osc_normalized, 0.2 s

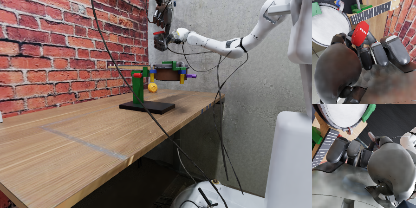R 484 16 354, -61 62 -50, -78 -59 22, 5, tips -57 -155 224, -57 -167 223, -30 -140 134, -6 -137 139, 10 -146 127. L 485 20 376, 22 20 -95, 63 -77 -2, 28, tips -59 152 218, -58 190 219, -28 153 120, -7 157 116, 12 161 110. Camera 28 820 242, 52 -83 -22, -85 -53 0

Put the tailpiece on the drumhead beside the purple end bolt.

[0.000, 0.000, 0.000, 0.000, 0.000, 0.000, 1.00, 0.000, 0.000, 0.000, 0.000, 0.000, 0.000, 0.000, 0.000, 0.000, 0.000, 0.000, 0.000, 0.000, 0.000, 0.000, -0.001, -0.001, 0.002, -0.004, -0.003, -0.010, 1.00, 0.041, 0.066, -0.028, 0.035, -0.085, -0.026, 0.000, 0.000, 0.000, 0.000, 0.000, 0.000, 0.000, 0.000, 0.000]
